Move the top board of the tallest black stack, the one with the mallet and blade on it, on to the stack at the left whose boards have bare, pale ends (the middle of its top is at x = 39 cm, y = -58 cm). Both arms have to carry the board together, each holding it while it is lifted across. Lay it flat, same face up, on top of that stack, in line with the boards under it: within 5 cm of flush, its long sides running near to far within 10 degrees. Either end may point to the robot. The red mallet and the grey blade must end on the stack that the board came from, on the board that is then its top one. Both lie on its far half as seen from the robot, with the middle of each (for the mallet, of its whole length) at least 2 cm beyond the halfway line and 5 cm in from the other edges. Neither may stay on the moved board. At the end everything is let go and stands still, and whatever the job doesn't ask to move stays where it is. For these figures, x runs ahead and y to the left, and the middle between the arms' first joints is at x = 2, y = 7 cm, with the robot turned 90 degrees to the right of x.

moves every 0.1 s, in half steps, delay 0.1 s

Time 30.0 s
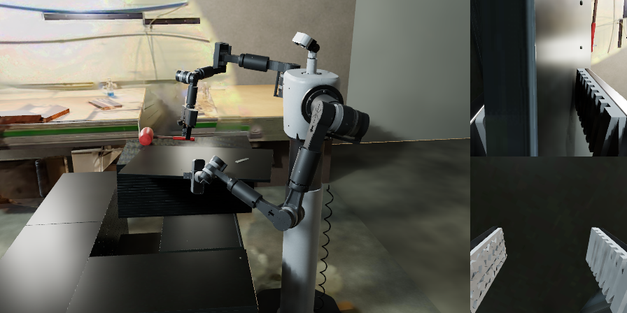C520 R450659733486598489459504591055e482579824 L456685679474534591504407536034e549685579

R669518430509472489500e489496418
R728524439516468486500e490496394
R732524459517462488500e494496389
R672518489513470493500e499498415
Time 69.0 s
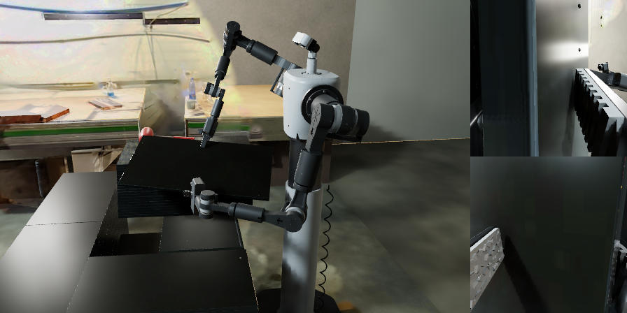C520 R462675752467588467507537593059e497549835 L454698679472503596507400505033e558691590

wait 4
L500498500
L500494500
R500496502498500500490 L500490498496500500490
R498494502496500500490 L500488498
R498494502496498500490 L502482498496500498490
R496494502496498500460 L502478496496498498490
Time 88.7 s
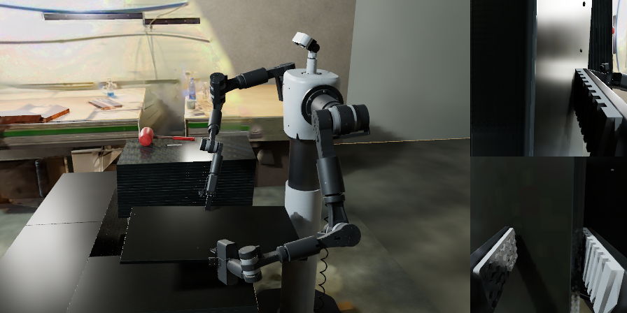C520 R472719659481581445490554583040e482611771 L483725580453528584497405530032e595683548

R520518480 L513518493
R518518482 L513518491
R518518480 L513518491
R516512482e510538499 L509514495
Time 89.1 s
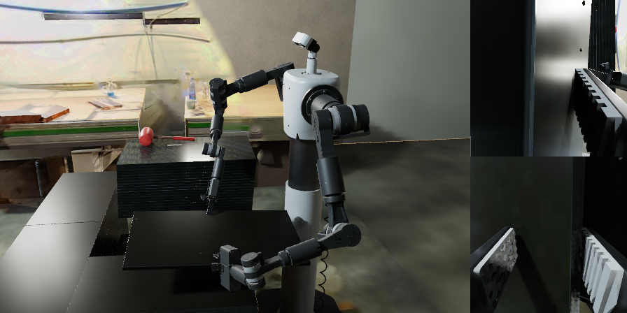C520 R475724657481581445490555583040e483618770 L486729578453528584497405530032e596683548

R516514484e510544503 L508516497
R518518484498504498490 L509518495502502498490
R520518486 L509518495
R518514484e512536497 L506516497
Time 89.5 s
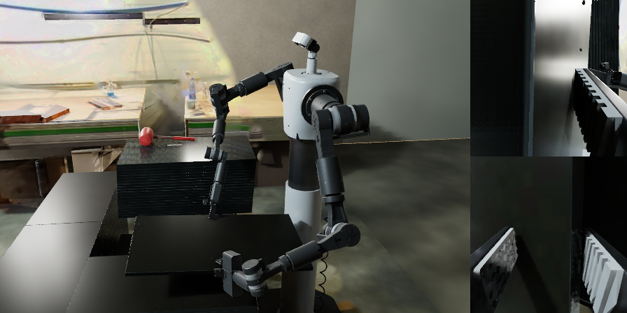C520 R477728655481581445491554584040e485625769 L488734576453528584497405530032e595683548

R516512486e512540503 L506516499
R515512488 L506514499
R513510487 L504510498
R511506487 L502508500
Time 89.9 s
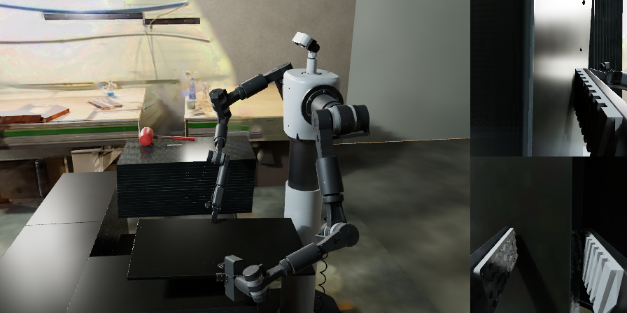C520 R479732654480581445491554584040e487631769 L490737575454528584497405530032e594683548

R511506487e512530501 L502508500502502498490
R511506489e511534505 L502508500
R511506489 L500506500
R511504489498502500490 L502506502
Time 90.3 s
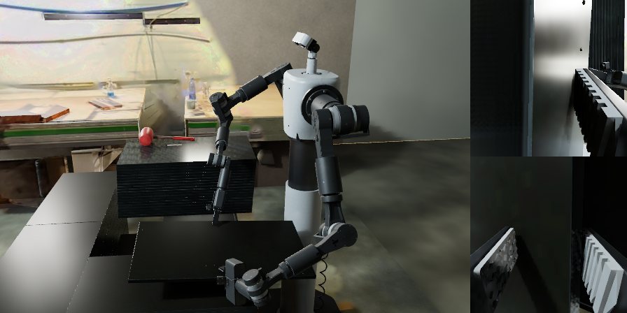C520 R481734653481581445492554584040e489636770 L491740574454528585498405530032e593683548

R509504489 L502506502
R509502491e510526503 L502504502
R509500491e511528507 L500502502
R509502491 L500502502
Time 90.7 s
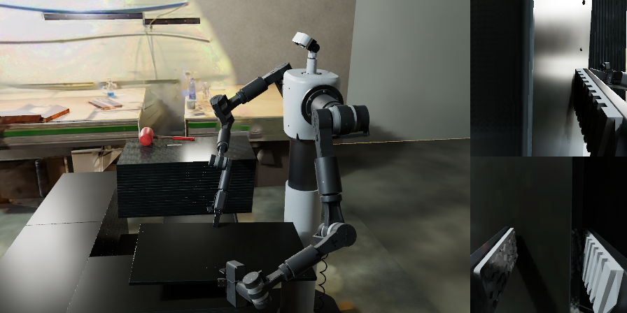C520 R481736653479581446492554584040e491639770 L491742573454528585497405530032e592683548

R509500491 L500502502
R509498491 L500502504
R507498491e510520501 L500502504
R507498491e512524503
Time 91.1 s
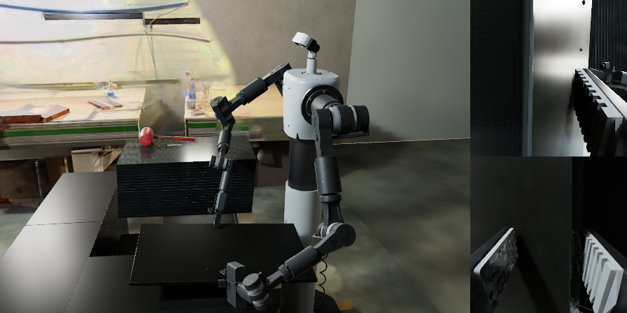C520 R482737653480581446492554584040e492641770 L492743573455528585498405530032e591683548

R507498491 L500500502
R507498491
R507498491 L500500502
R507498491 L500502502
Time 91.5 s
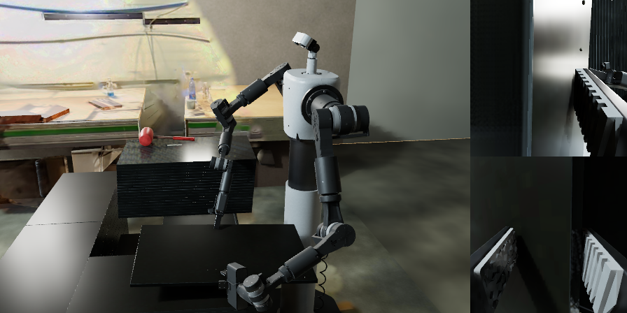C520 R483738652480582446492554584040e493645771 L492744573455528585498405530032e591683548

R507498491e512522501 L500500504504502498490
R507498491e514524504 L498500504
R509500491 L498500502
R507498491 L498500502
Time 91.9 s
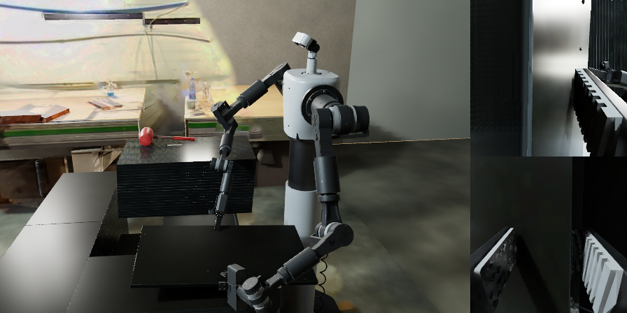C520 R483739652480582446492554584040e494647772 L492745572455527585498405530032e589683548

R507496491
R505496491 L498496504
R505494492e506510499 L500496504
R505492492e506510499 L500498504
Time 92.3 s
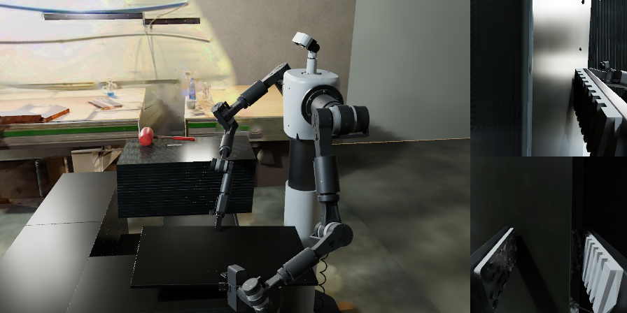C520 R483740652480582446492554584040e495648771 L493745572455527585498405530032e589683548

R505494491 L498496504
R505494491 L498496504
R505494492 L498496504
R505492492 L498496504
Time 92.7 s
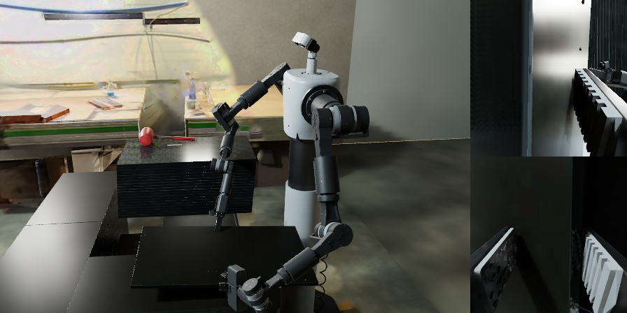C520 R484740652480582446492554584040e495648771 L493745572455527585498405530032e589683548

R505492492 L498496504
R505494491 L498496504
R505494491 L498496504
R505492492e490472485 L498496504
R505492492e479448473 L499496506
R501492492e480438466 L498496504
R499492492e482436462 L498496504
R501490490e487436458 L498496504
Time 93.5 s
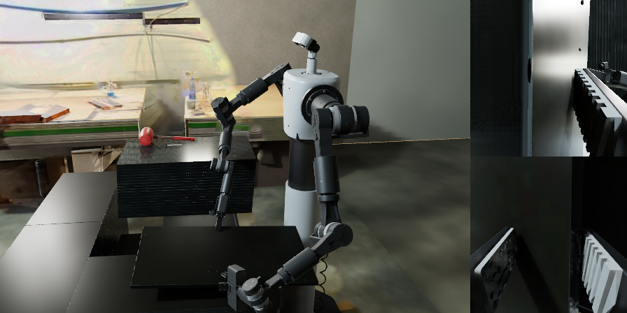C520 R484740652480581446493554584039e492640767 L492745572455527585498404530032e589683548

R501490490e493436457 L500496504
R501492490e497438453 L500496504
R501492490e500454464 L500496504
R503490490 L500496504
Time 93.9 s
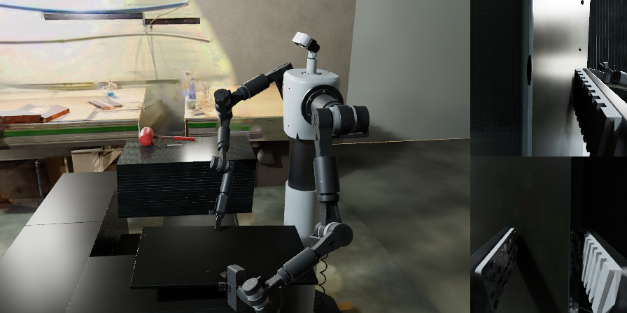C520 R483739652480581445493554584039e490628760 L492745572455527585498404529032e589683548

R503492492 L498496504
R503494492 L498498504
R505494491 L500498504
R505494492 L500496504
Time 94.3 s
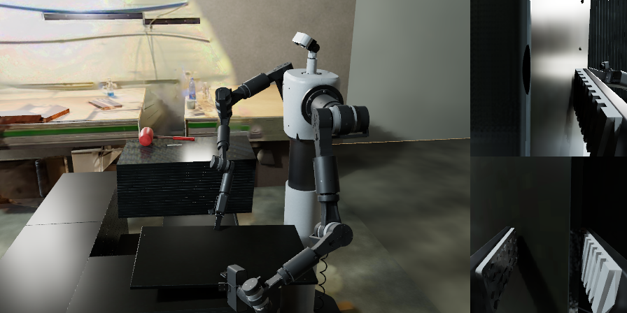C520 R483739652479581445492554584039e490626758 L492745572455527585498404529032e589683548

R505494492 L500496504
R505494492 L499498506
R505494492 L499498506
R501502492496502500490e502502496 L498496504
R497518494490504501490e506514497 L498496504
R496536496484504500490e508526499 L500498504
R506548501484500496463e510532499 L501496512
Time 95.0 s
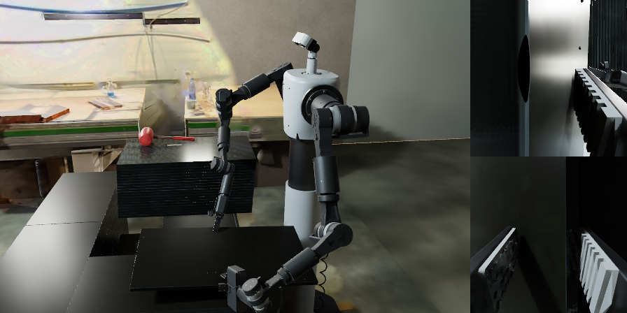C520 R482741651477578441493559581037e491628758 L492746571455528585498405531031e589683548

R514546504487496494464e510530499 L502494514506500499490
R513532506490496497465e508522501 L499496506504500498472
R510514501496498498466e504510498 L499492510506500499473
R504502498 L498496504504498498474
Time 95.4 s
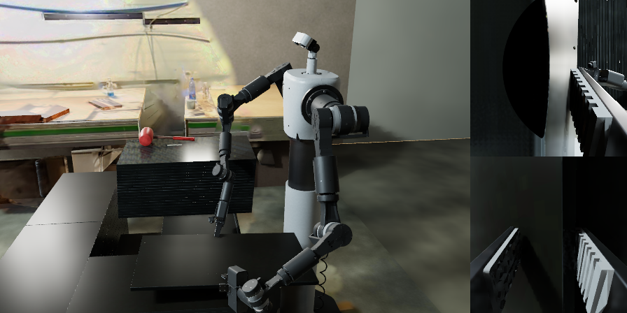C520 R483749652480573435494566575034e492633758 L493746572456527585499405530026e588683548

R503498494 L498498500502498496475
R504498496 L498496502502500496475
R504496496 L498496502
R502496496 L498496500e508502501
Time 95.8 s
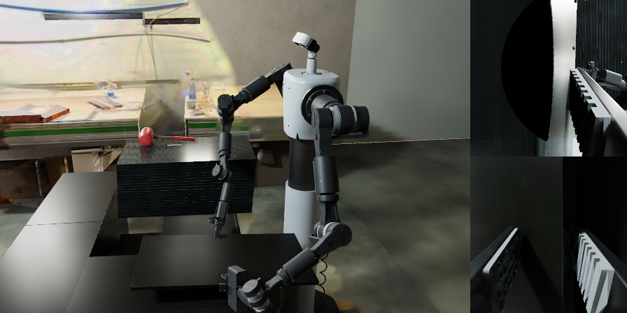C520 R483749652480573435494565575034e492633758 L493746572456527586499404529026e588683549

R502498496 L498496502e510502501
R502498496 L498496502e510502501
R502496496 L498496502e510502501
R502496496500500500540 L498496502
R503498494500500500540
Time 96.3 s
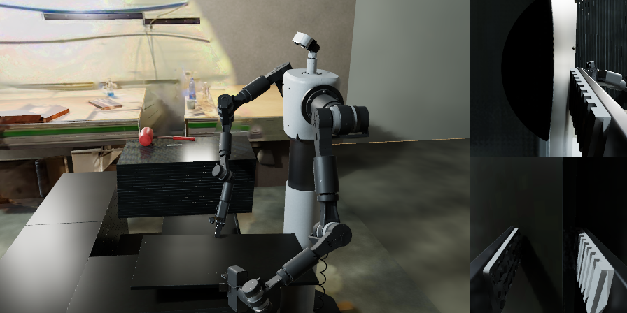C520 R483749652480573435494565575039e492633758 L493746572456527586499404529025e588683548

R503498494498500500537
R500498498498500500516 L495488506504500498479
L495486508504500498479
L498494504502500498479
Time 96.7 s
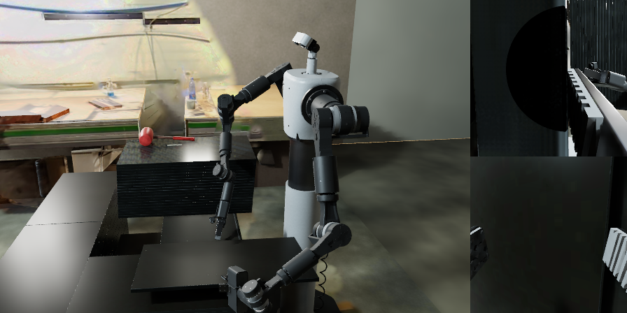C520 R484747649481572433493567574079e493633758 L493746572456527586499404529022e588683549

hold
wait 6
L499500490498498498490
L500504482494498497490
L503506476492500497490
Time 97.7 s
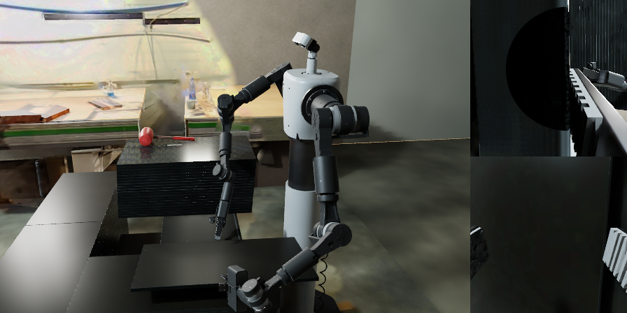C520 R484748650481572433493567574079e492633758 L493746572456527586498404529022e588683548

L503506472492500499490
Re500516516 L501506470492500499490
Re500520520 L500504482494500499490
L500504480494500499490
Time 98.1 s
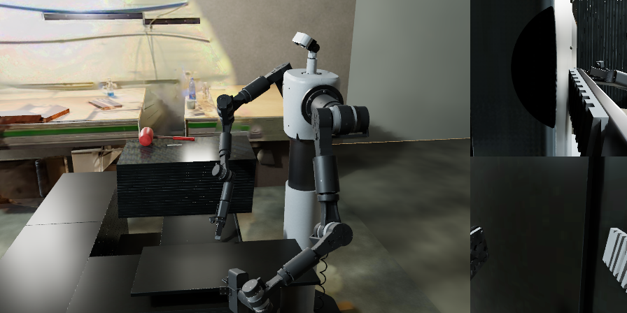C520 R484747649481572433493567574079e492634759 L494747567457532584497406534025e588682546

L503506474492500499490
L501508470490498499490
Re502522520 L500504482494498499474
R500490500e497520528 L502504484490500499485
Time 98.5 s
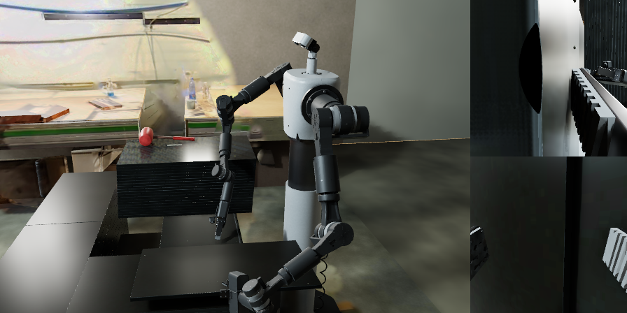C520 R484747649481572433493567574079e492635761 L494749563457537582497408540028e589680544

R500484504 L500508480486500496485
R500474504 L502506486486500498512
R498470504 L500504498488500499511
R496468504 L502502504490498497500
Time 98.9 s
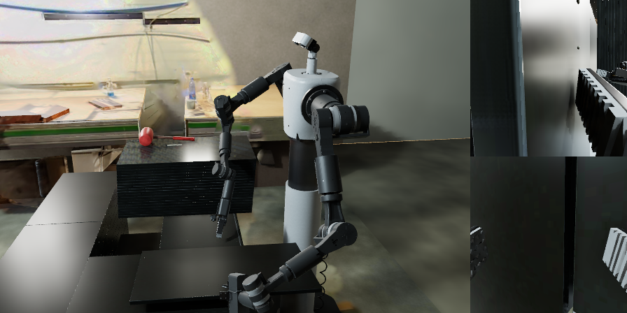C520 R486745650482572433494567574079e491636764 L494751560457545578497412548039e591680543

R500500500 L500500500500500500500
R500500500 L500500500500500500500
R502494500 L488500497498494496500
R500494498 L496498502
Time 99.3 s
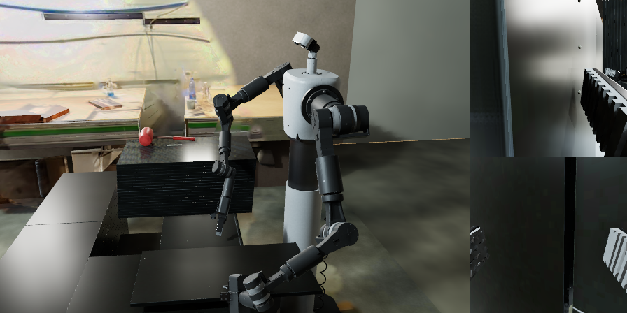C520 R485743651481572433494567574079e490635765 L494752560457547577497414551043e592680543

L500504500
hold
L498502502
L498502502
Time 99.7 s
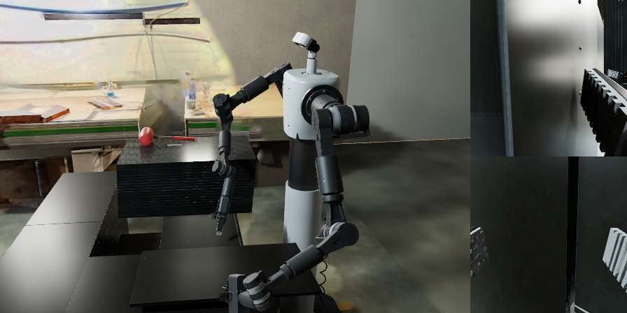C520 R486742651481572433494567574079e490635766 L494753560456548576497414552043e592680543

L498502502
L498504500
hold
L498502500
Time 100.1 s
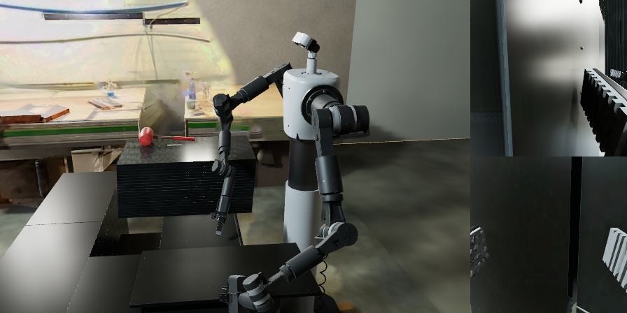C520 R485742650481572433493567574079e490635766 L494754560456548576497414552043e592680543

L498504502
L498504502
hold
R498494502 L500488504500498496500
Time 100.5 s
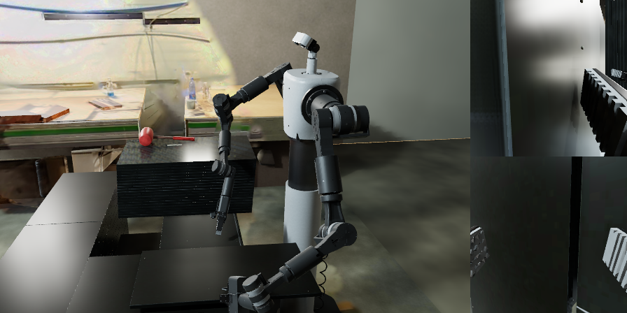C520 R485742650481572433493567574079e490635766 L494754560456548576497414552043e591680544

R498488502 L501476508499498494500
R496486502 L503472512
R498488502 L503480510500498496500
R498482504e496508522 L504492500498498496517
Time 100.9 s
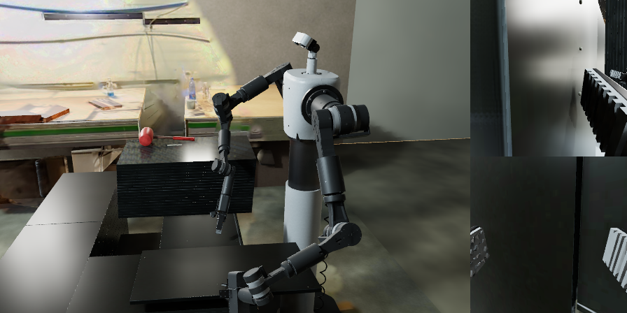C520 R485740651482572433494567574079e489634767 L494751561457549575495415553043e595680543

R500476504e493508527 L503498490496500498517
R497474508 L504500486494500497505
R499472506 L501500488494498497500
R498478504 L501498492
